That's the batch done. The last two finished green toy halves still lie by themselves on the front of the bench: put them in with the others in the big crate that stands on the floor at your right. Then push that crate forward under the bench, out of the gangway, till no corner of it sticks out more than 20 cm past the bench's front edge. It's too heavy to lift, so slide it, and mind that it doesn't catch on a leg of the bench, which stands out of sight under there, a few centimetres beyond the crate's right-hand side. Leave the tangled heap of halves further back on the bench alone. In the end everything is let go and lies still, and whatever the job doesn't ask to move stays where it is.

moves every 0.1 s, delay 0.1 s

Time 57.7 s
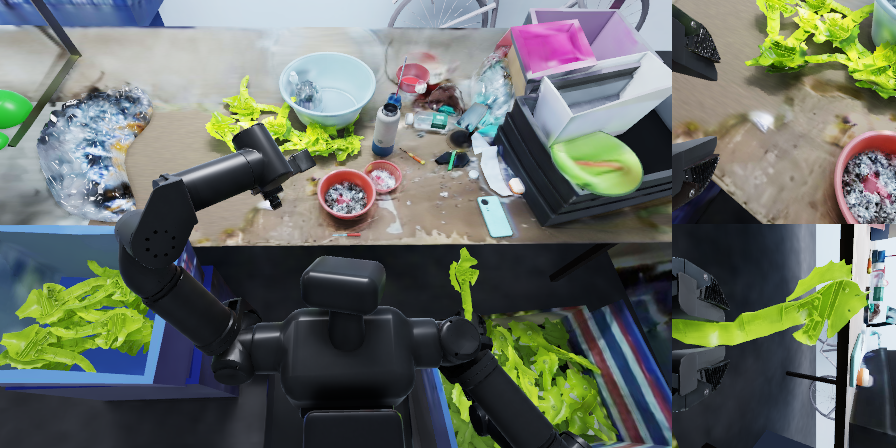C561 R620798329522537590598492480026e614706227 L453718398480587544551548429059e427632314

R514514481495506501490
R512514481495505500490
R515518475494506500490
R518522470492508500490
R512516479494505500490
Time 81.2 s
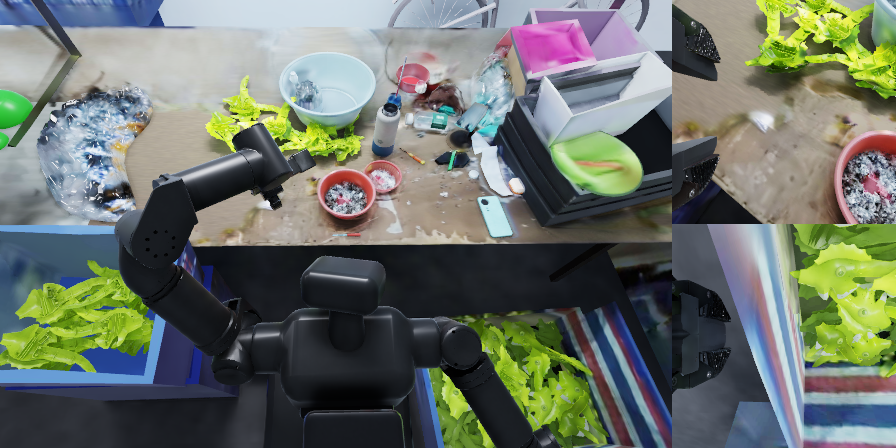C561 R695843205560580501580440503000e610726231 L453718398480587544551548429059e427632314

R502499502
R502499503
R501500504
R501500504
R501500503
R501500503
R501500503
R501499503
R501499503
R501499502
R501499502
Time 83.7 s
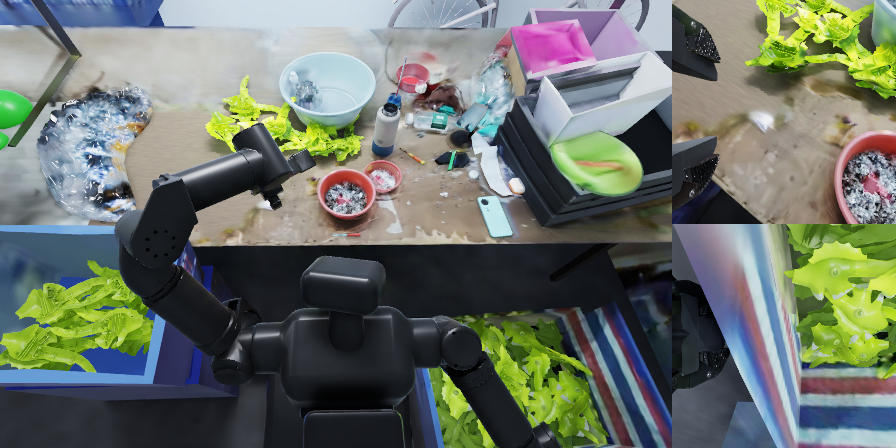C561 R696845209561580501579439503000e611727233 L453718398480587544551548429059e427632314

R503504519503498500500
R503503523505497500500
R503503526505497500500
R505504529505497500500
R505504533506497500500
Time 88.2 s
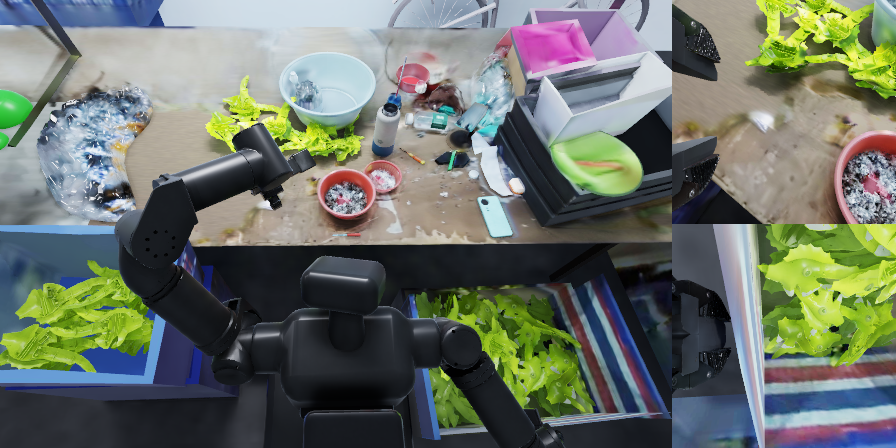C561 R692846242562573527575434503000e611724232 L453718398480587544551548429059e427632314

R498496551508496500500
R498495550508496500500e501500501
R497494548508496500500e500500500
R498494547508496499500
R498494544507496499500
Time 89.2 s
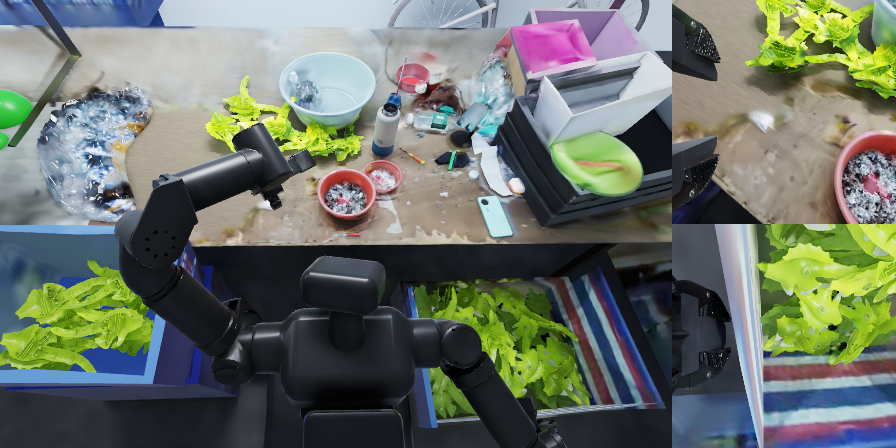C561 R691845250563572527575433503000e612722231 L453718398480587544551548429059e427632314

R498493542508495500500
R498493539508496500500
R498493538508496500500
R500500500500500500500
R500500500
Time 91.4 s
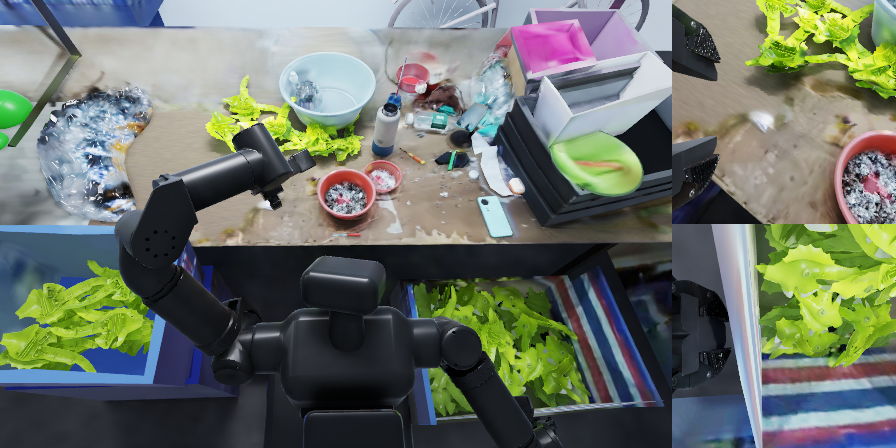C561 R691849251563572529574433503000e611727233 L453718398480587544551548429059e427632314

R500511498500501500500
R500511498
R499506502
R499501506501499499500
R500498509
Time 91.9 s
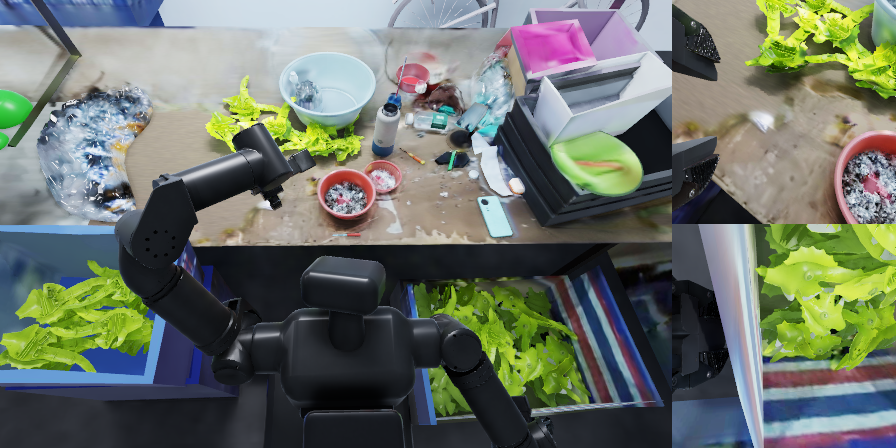C561 R691853251564572528574433502000e610732235 L453718398480587544551548429059e427632314

R501499513502499500500
R501499517503498500500
R501498520504498500500
R500496523504497500500
R500495527505497500500
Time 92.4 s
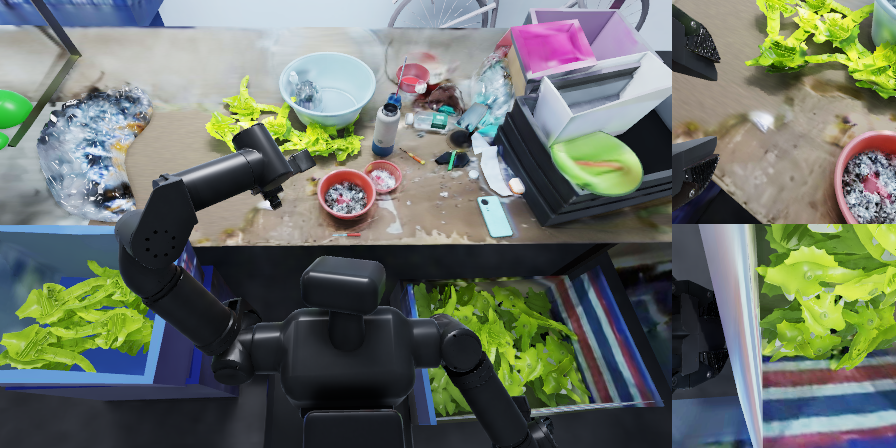C561 R691853251564572528574433503000e610732235 L453718398480587544551548429059e427632314

R500495530506497500500
R501496535507497500500
R502496538507497499500
R501495541507496499500
R499493544507496500500
R498492546508496500500
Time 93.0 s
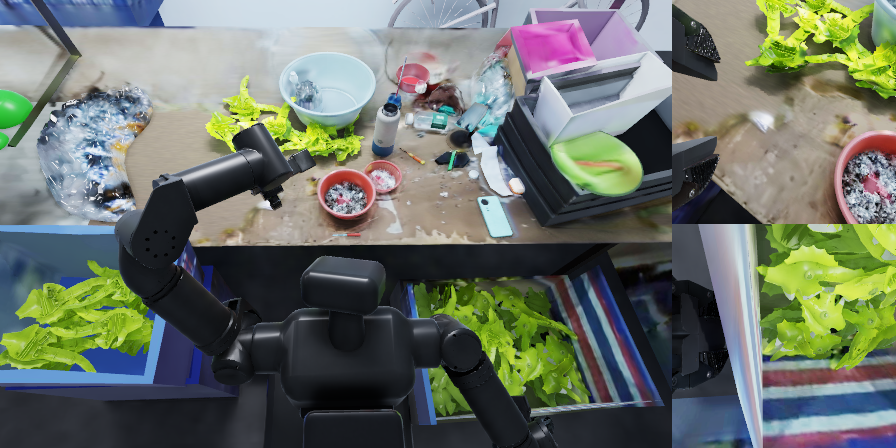C561 R691853252564572528574433503000e610731235 L453718398480587544551548429059e427632314

R498492547508496500500
R499493545507496500500
R500493543507496500500
R499493551507496500500
R499493549507496500500
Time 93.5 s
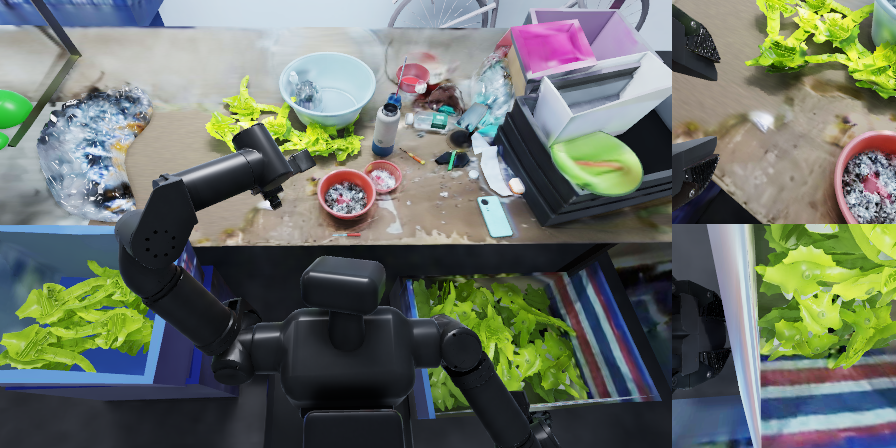C561 R691852256564571529574433503000e611730235 L453718398480587544551548429059e427632314

R498492550508496500500
R499492548508496500500
R499492544507496499500
R500492541507496499500
R499492548508495499500
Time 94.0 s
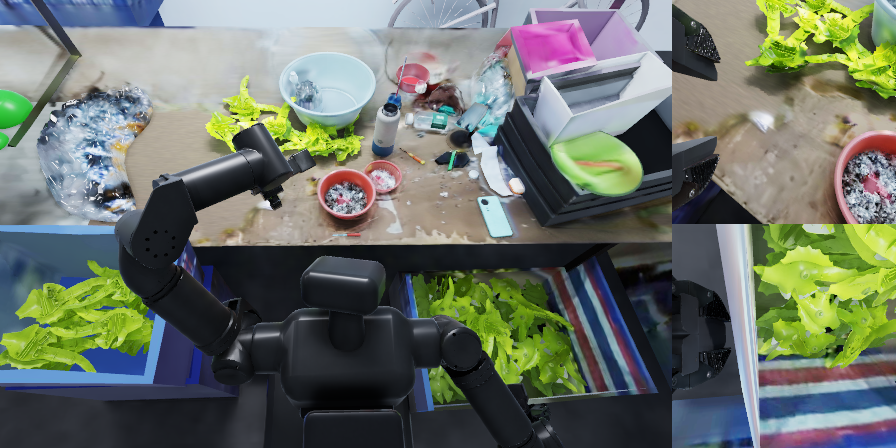C561 R690851262563571531574433502000e612729235 L453718398480587544551548429059e427632314

R499492547508495500500
R498491548509494500500
R497490549509494500500
R497490548509495500500
R497490547509495500500
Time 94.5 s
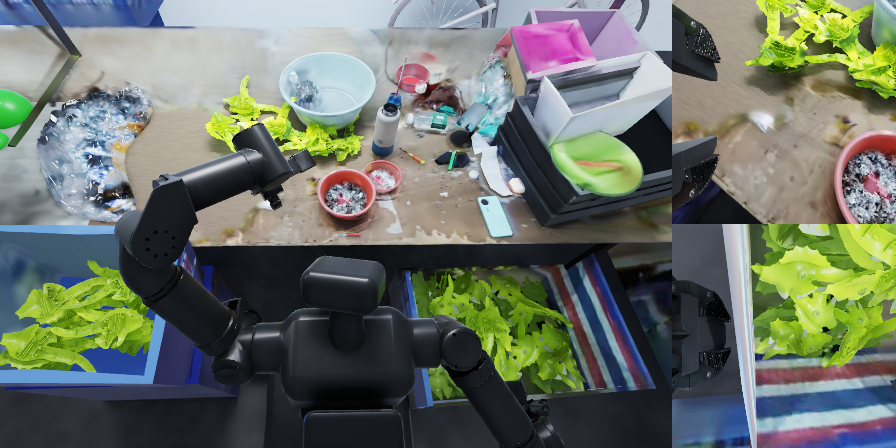C561 R690851267562570534574433503000e613729236 L453718398480587544551548429059e427632314

R498490545509495499500
R499491544508495499500
R498490544508495500500
R497490545509495500500
R497489546509495500500e500504503
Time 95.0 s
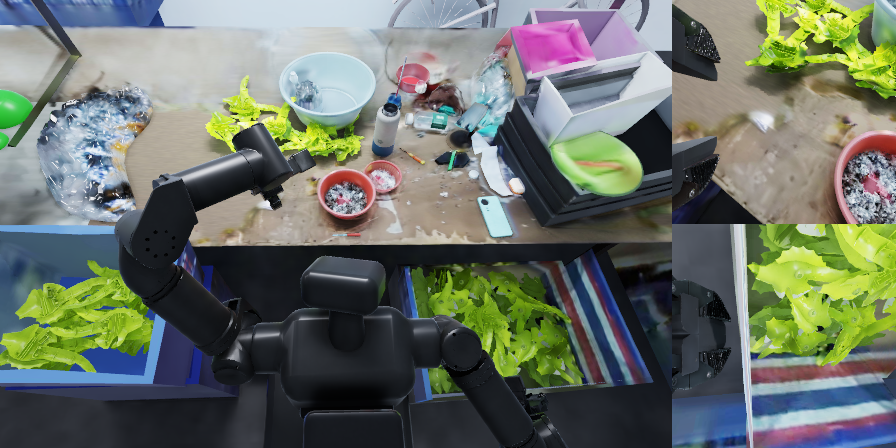C561 R689850272562569538574433503000e613729236 L453718398480587544551548429059e427632314

R497489546509494500500
R498489546510495499500
R498489545510495499500
R498489544509495500500
R498489542509495500500
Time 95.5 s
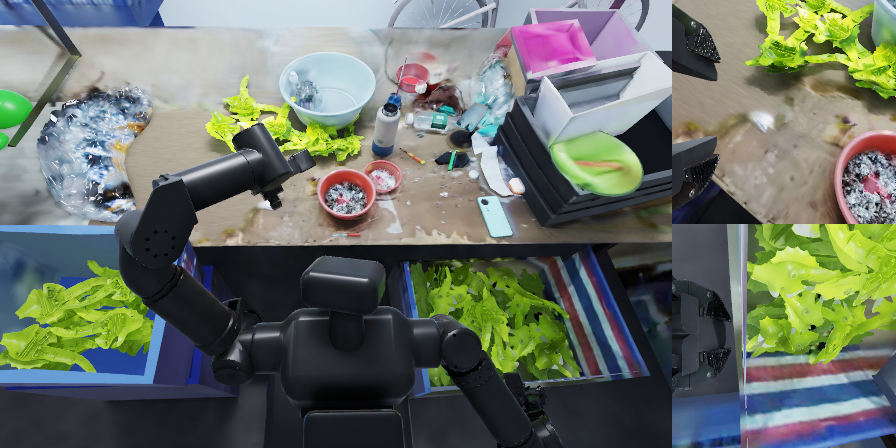C561 R689849277561567542574432502000e613730236 L453718398480587544551548429059e427632314

R498489541509495499500
R497488542509495499500
R496488542509495500500
R496487541508495500500
R496487542508495500500
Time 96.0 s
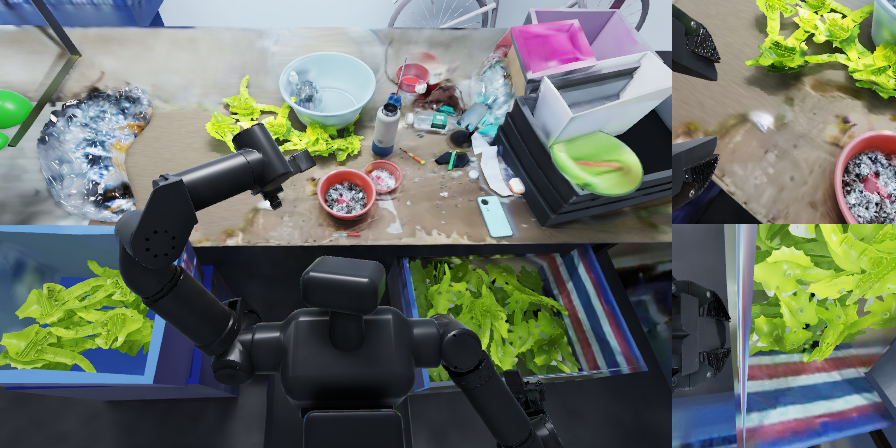C561 R689848281560566546573432502000e613730237 L453718398480587544551548429059e427632314

R496487543509495500500
R496486542509495499500
R496485550510494499500e503504506
R496486549510494500500
R495484554511494500500e504504507
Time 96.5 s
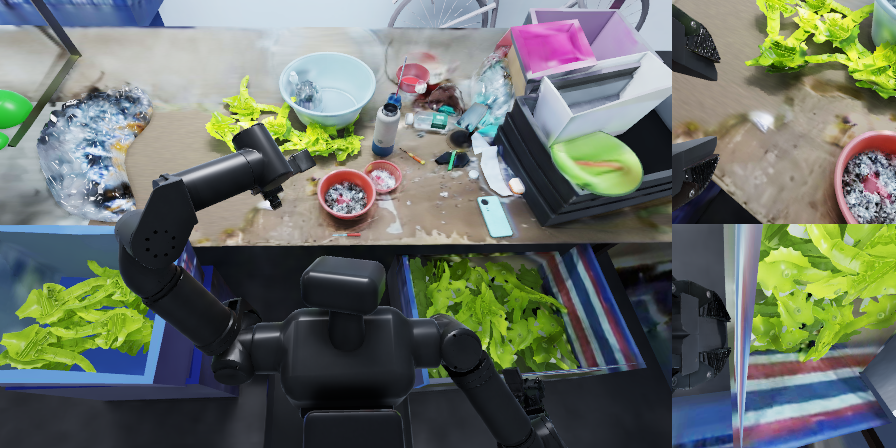C561 R688847283559565548573432502000e613730237 L453718398480587544551548429059e427632314

R495485551510494500500
R494484549509494500500e503501504
R493483552510494500500
R493482557511494500500e504502505
R493483554510494500500
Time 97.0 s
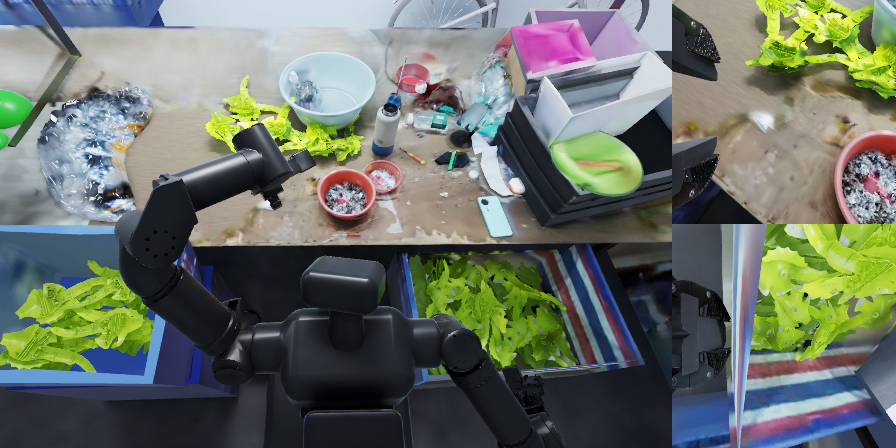C561 R688847287558564551573432502000e613731238 L453718398480587544551548429059e427632314

R494483550510495500500e503502505
R494483552509495499500
R493481559510494499500e503502505
R492483555509495500500
R494483547509496500500e503502504
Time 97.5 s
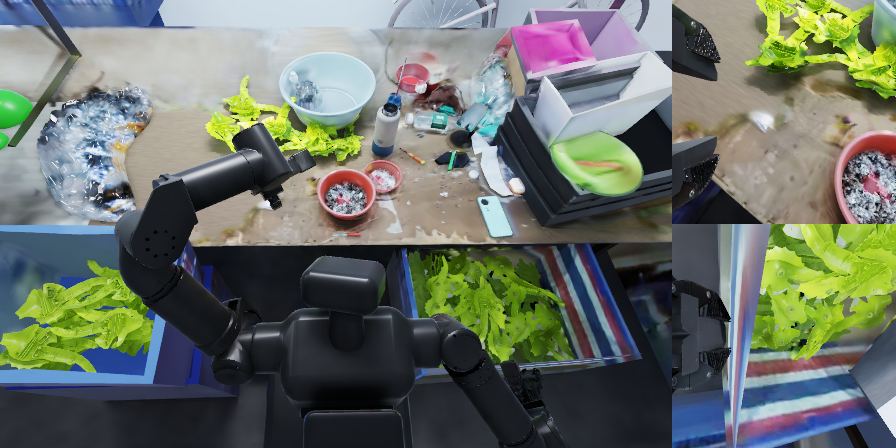C561 R687845291558563552573431502000e614730238 L453718398480587544551548429059e427632314

R492483547509495500500
R491481551509495500500
R491482548508495500500
R489479558510494501500
R492482551508495501500
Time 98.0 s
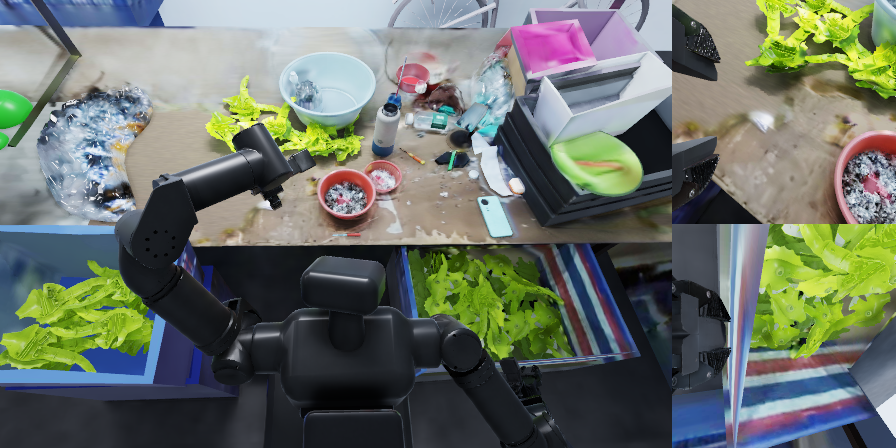C561 R687845295557562553573431502000e615730238 L453718398480587544551548429059e427632314

R494484546508496500500e501503503
R496486539507497499500e500503502
R496486531506498499500
R496486539506498499500
R496487539506497500500
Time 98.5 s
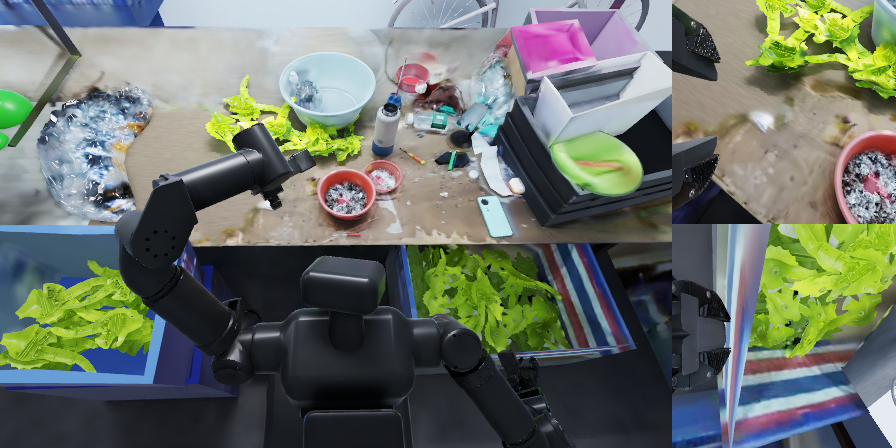C561 R686843301557561555573431501000e616729239 L453718398480587544551548429059e427632314

R495486540506496500500
R493484537507497500500e500502501
R492483537507497500500e499501500
R493484537506497500500
R494485537506497500500
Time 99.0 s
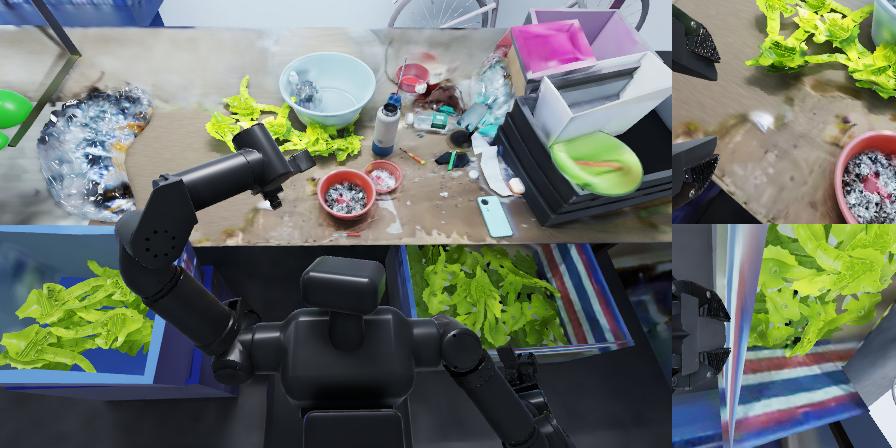C561 R685842304557561555573432501000e615729238 L453718398480587544551548429059e427632314

R495485534506496500500
R495485535506496500500
R494485536506497500500
R494484538506497500500
R494484536507496499500
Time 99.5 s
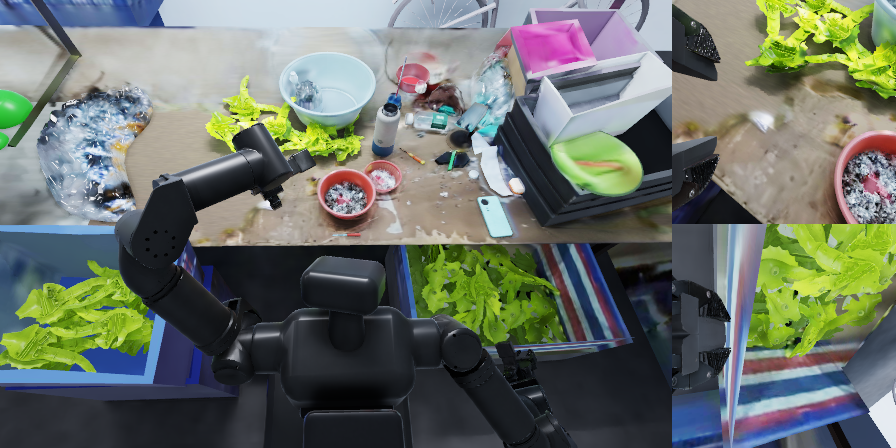C561 R684841307557562554573432501000e616729239 L453718398480587544551548429059e427632314

R493483536507496499500
R493483536506497500500
R493483538506497500500
R494484536507496500500
R494483536507496499500
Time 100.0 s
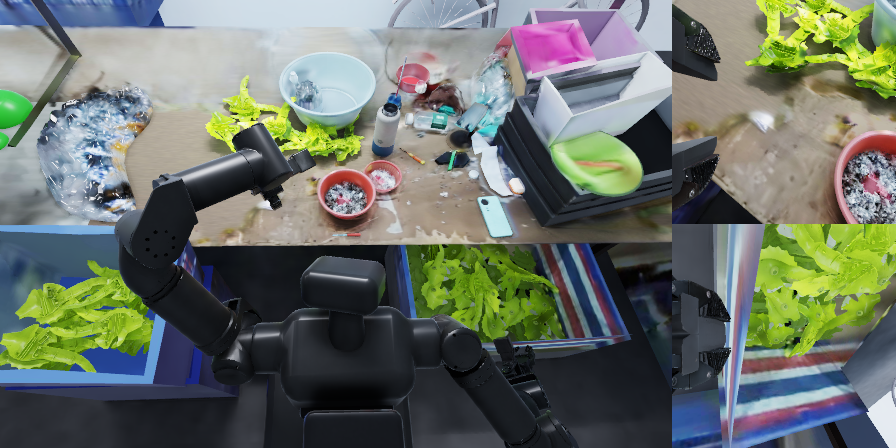C561 R683840310557562555573432501000e617728239 L453718398480587544551548429059e427632314

R494483536506497499500
R494483538506497499500
R493483537507496500500
R494483537507496500500
R495483538507497500500
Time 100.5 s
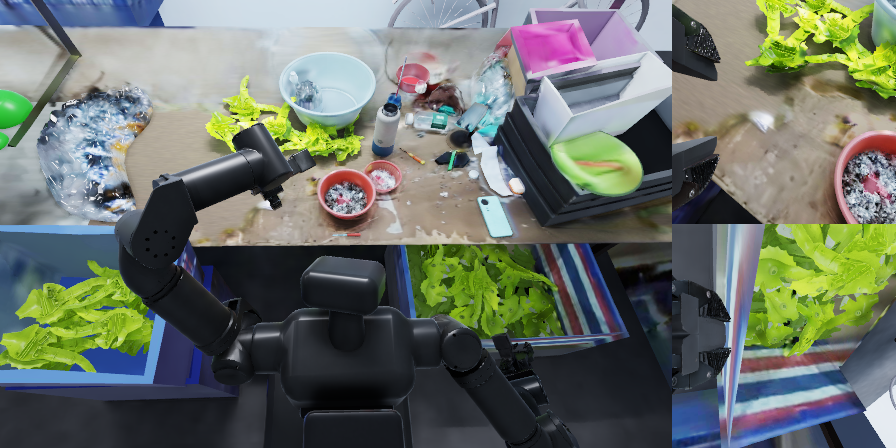C561 R682839313557561555573431501000e617728239 L453718398480587544551548429059e427632314

R495483540506497500500
R494482537506496500500
R493482537507496499500
R494482538507497499500
R495484538506497499500
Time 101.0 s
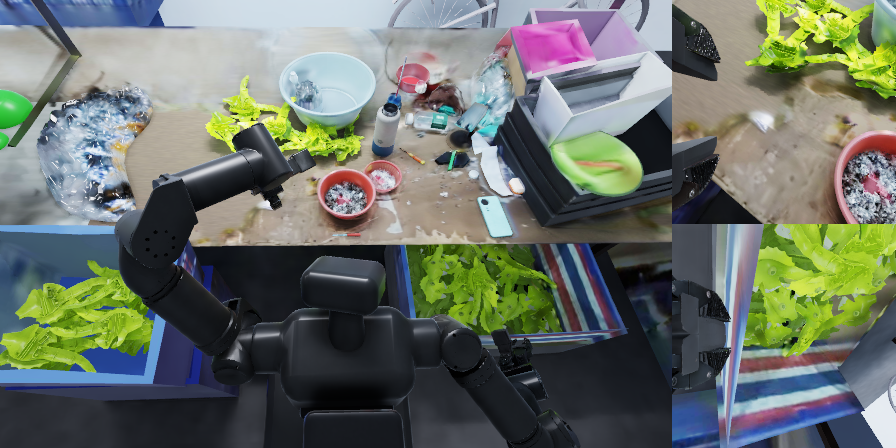C561 R681838316557562555573432501000e618728240 L453718398480587544551548429059e427632314

R496484537506497500500
R495484538507496500500
R495483545507496500500e503506508
R495484545507497500500
R495482558508496500500e505509513
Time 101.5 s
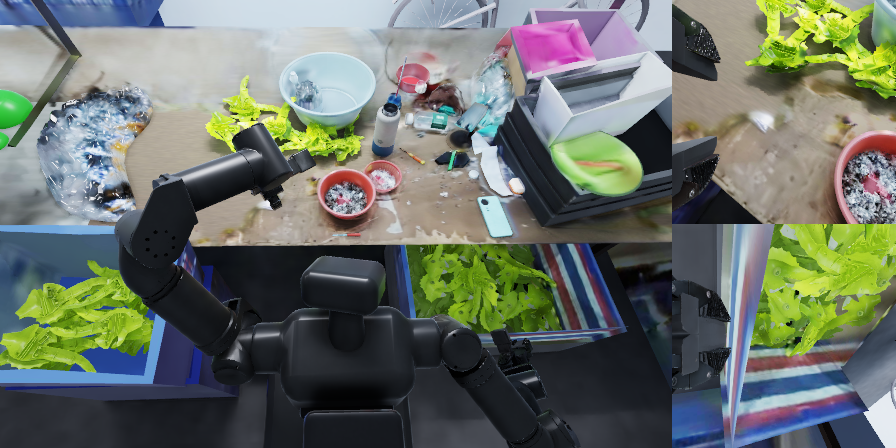C561 R681839317557562554573432501000e618728240 L453718398480587544551548429059e427632314

R495483548507496499500
R493481548508495500500e503505509
R493484546507496500500
R493483542507496500500
R493482543507496499500e504504508
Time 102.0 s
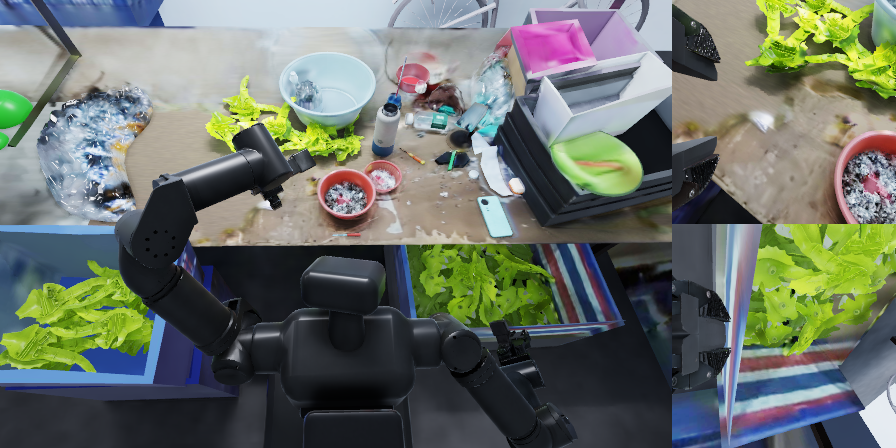C561 R682838323557561555573432501000e619730243 L453718398480587544551548429059e427632314

R494484542506496500500
R493481555508496499500e505508513
R500500500500500500500
R500500500500500500500
R500500498
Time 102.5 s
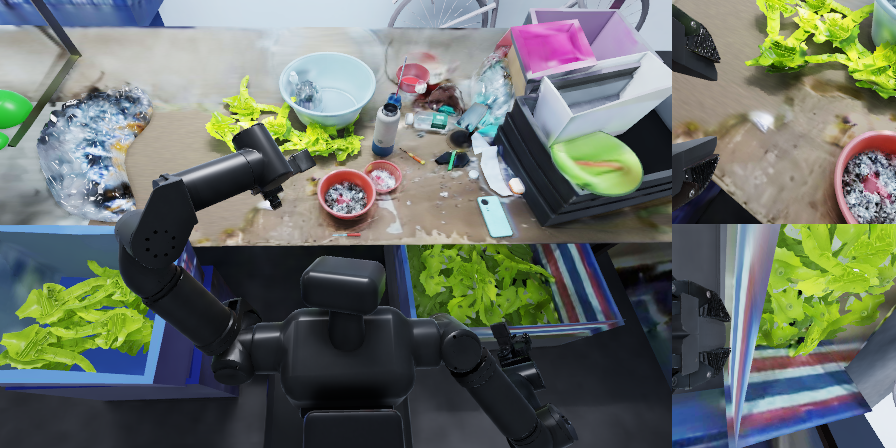C561 R682839322557562554573432501000e619730242 L453718398480587544551548429059e427632314

R501503490
R501501495
R501501496
R500501496
R500501497
R501501497
R501505497
R503510498
R503513500
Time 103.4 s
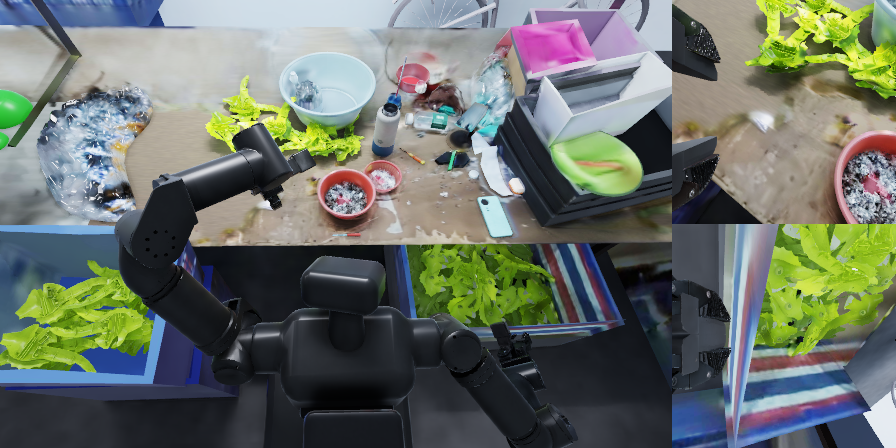C561 R683840321557562553573432501000e619730243 L453718398480587544551548429059e427632314

R504514500
R504514501
R504514500
R503513500499500501500
R501508498
